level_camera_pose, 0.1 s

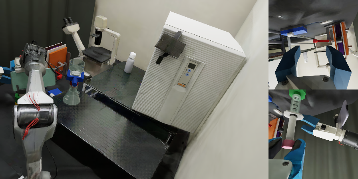R -381 498 766, -45 65 62, -82 -1 -58, 24. L -473 651 897, 66 40 63, -64 -14 76, 60. Camera 786, 15 51 85, 96 -29 0
R405625442455565562418499442024 L382663474566540563436486576060

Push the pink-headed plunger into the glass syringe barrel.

R405626442455565562418499442000 L382663474566540563436486576061
